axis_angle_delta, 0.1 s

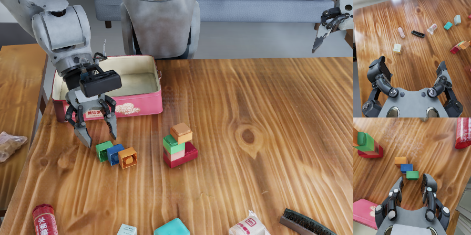R 456 -121 36, 65 32 -69, 44 -90 0, 48. L 457 343 215, 78 -22 -59, -29 -96 -2, 121. Camera 992 -11 524, -78 6 -63, 6 100 1

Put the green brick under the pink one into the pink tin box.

right position: 0.4 0.3 -1.3; gripper: 1.8
